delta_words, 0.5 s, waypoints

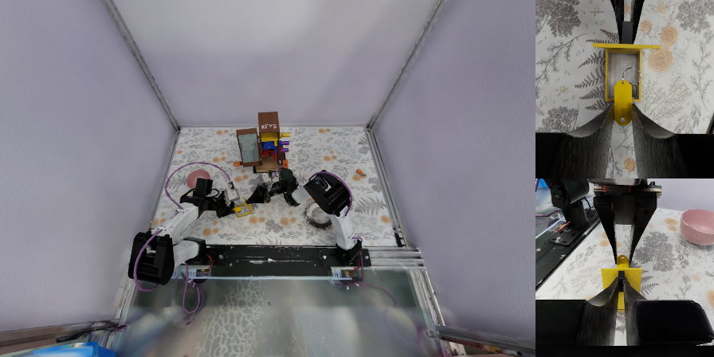R -100 869 400, -95 1 -32, -32 0 95, 8. L -176 908 375, 72 66 23, 33 -4 -94, 22. Camera 957, -2 86 51, 100 2 0

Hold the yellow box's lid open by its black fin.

R right 4 up 2 away 4 cw 1 close 8 L left 3 down 3 away 2 ccw 1 tipleft 1 close 22
